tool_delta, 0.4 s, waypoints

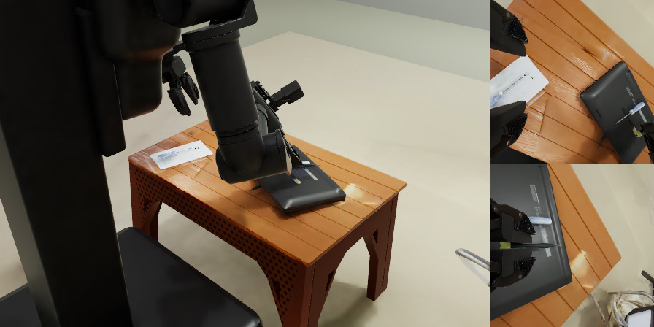R 137 715 1155, 57 81 12, 19 1 -98, 8. L -159 655 1357, 42 90 -7, -18 1 -98, 66. Camera 800, 0 53 85, 100 0 0

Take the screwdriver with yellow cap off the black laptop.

R501614525519503476492 L628552595510510480499
